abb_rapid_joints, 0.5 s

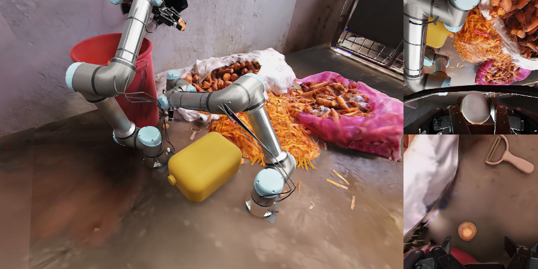R joints -14 -127 -75 -61 98 -49, 274 387 111, -11 16 -98, -82 -58 -1, 87. L joints 99 -103 67 -55 -148 89, 334 281 668, 15 -84 -53, 98 17 0, 48. Camera -554 -269 980, 63 32 -71, 45 -89 0
T_ROB_R: MoveAbsJ [-13.8,-126.8,-74.8,-61.0,97.9,-48.6], vmax, fine, tool0;
T_ROB_R: g_MoveTo 87.4;
T_ROB_L: MoveAbsJ [99.2,-103.1,67.3,-55.4,-148.1,88.7], vmax, fine, tool0;
T_ROB_L: g_MoveTo 48.1;

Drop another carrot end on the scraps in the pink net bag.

T_ROB_R: MoveAbsJ [-13.3,-127.4,-74.8,-61.2,97.3,-47.7], vmax, fine, tool0;
T_ROB_R: g_MoveTo 87.6;
T_ROB_L: g_MoveTo 8.2;
